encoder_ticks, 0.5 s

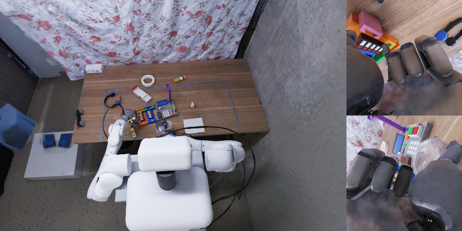R joints -36 -40 -76 -136 -119 18 69, 379 4 99, 73 -47 -50, -56 -83 -3, 92, tips -57 -104 236, -62 -212 242, -20 -140 138, -1 -142 133, 16 -149 128. L joints 79 31 -1 -128 65 7 -41, 446 233 71, -2 -2 -100, 95 30 -2, 50, tips -90 132 214, -90 196 219, -43 152 124, -25 150 119, -8 162 112. Camera -192 -21 1305, 47 -1 -88, -6 -100 -1
1635,1596,1181,499,692,2251,2830,92,-57,-104,236,-62,-212,242,-20,-140,138,-1,-142,133,16,-149,128,2943,2397,2040,591,2788,2125,1577,50,-90,132,214,-90,196,219,-43,152,124,-25,150,119,-8,162,112

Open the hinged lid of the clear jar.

1619,1597,1197,500,684,2262,2822,37,-55,-110,238,-59,-207,243,-20,-140,138,-1,-142,133,16,-149,128,2943,2397,2039,590,2787,2125,1577,53,-90,132,214,-90,196,219,-43,152,124,-25,150,119,-8,162,111
